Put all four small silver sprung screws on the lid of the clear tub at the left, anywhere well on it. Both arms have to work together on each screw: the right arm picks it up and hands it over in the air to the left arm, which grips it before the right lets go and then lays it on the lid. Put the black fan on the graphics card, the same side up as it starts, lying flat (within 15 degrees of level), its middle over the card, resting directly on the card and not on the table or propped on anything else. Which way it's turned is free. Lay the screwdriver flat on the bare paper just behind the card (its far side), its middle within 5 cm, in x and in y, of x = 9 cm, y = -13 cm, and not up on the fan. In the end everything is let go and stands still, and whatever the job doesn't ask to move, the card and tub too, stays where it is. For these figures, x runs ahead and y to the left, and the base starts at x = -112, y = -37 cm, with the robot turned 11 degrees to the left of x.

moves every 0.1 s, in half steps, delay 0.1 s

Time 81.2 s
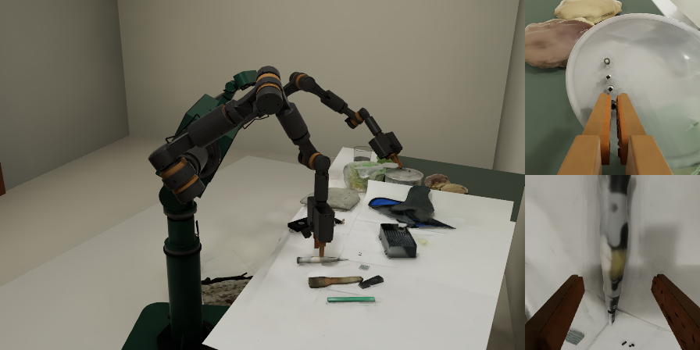C520 R546700612500600500480500598044e506566592 L650690783550570448428500431003e546603809 E486562

hold
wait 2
R500516500 L498500501500500500514
R499532498 L498500501500500500513
R499536498 L500498500500500500507
R499536498
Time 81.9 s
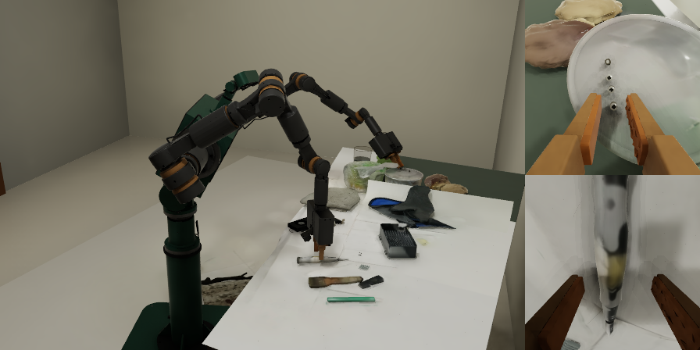C520 R545704612500600501480499598044e508568592 L650689783550570448428501431016e546603809 E486562

R498520501500498500494
R498506501500498500494 L500498500
R500500500500500500487 L500474500
R500500500500500500487 L500452500
R500500500500500500487 L503436501
